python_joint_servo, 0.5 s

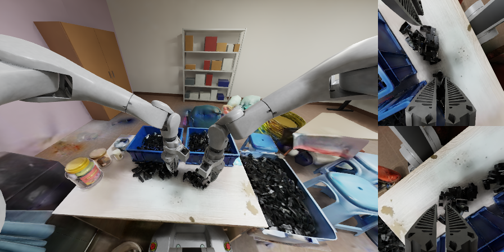R joints 64 -33 -136 -131 22 -31 45, 354 -93 71, 0 0 -100, 64 77 0, 25. L joints -60 35 129 -123 -30 40 -48, 405 103 82, 0 0 -100, -84 54 0, 25. Base. Camera 51 24 643, 81 -1 -59, 0 -100 1
right.servo_j([1.112, -0.579, -2.368, -2.283, 0.389, -0.549, 0.786])
right.gripper.move(0.025)
left.servo_j([-1.039, 0.617, 2.245, -2.139, -0.524, 0.706, -0.834])
left.gripper.move(0.025)
base.move(0.000, 0.000, 0.000)

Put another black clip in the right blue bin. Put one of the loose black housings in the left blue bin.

right.servo_j([1.107, -0.578, -2.368, -2.279, 0.389, -0.555, 0.783])
right.gripper.move(0.026)
left.servo_j([-1.018, 0.619, 2.235, -2.130, -0.543, 0.728, -0.817])
left.gripper.move(0.026)
